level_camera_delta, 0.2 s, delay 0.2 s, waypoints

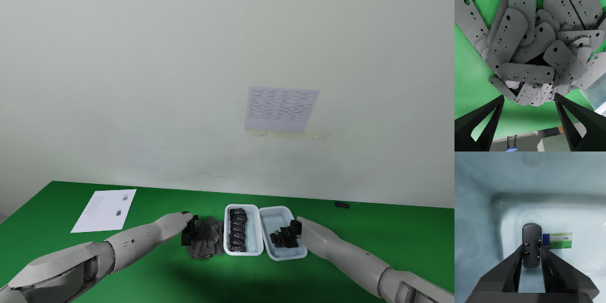R 335 961 328, -14 99 -1, -12 -1 99, 30. L -147 928 320, 20 97 -10, 97 -19 13, 90. Base. Camera 985, 1 65 76, 100 -2 0

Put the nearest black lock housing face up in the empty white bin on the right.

R500501499500500500515 L500502502501500499501 B499500500
